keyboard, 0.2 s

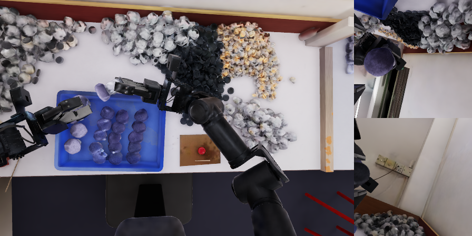R -98 634 84, -96 -24 16, -16 90 40, 42. L -193 631 22, 89 8 46, -3 -97 23, 74. Camera 854, 12 99 -2, 99 -12 0

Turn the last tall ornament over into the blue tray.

R> d2 r2 s1 k1 j2 x11 L> d2 r1 w3 q1 l2
